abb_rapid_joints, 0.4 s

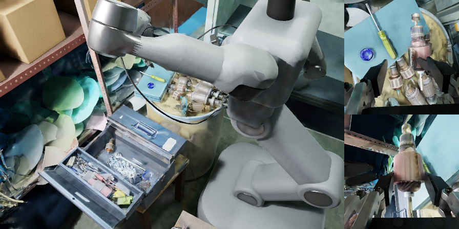R joints -92 69 24 133 86 -16 29, 414 -107 319, 81 38 -43, -21 -51 -84, 45. L joints -52 -64 96 -100 -162 31 -20, 443 -60 360, 1 -47 -88, -35 -83 44, 57. Camera -82 755 1109, 32 -58 -75, -87 -49 0
T_ROB_R: MoveAbsJ [-92.2,69.0,23.8,133.2,85.8,-15.8,29.3], vmax, fine, tool0;
T_ROB_R: g_MoveTo 45.1;
T_ROB_L: MoveAbsJ [-51.8,-64.1,96.3,-100.4,-162.2,30.6,-20.5], vmax, fine, tool0;
T_ROB_L: g_MoveTo 56.6;

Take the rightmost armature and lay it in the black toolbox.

T_ROB_R: g_MoveTo 0.4;
T_ROB_L: MoveAbsJ [-50.1,-64.2,93.3,-99.8,-163.5,30.7,-22.3], vmax, fine, tool0;
T_ROB_L: g_MoveTo 57.2;
